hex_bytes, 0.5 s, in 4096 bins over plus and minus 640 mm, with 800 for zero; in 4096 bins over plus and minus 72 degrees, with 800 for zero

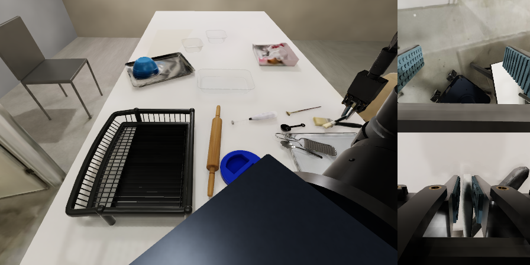R 697 580 673, 10 99 4, 44 0 -90, 13. L -579 268 -129, -22 94 24, 22 -20 96, 84. Base. Head -39 46. Camera 606, 0 72 69, 100 0 0

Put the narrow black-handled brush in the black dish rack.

81080F7707F08017FEFFF800800800800800800000800800800800800
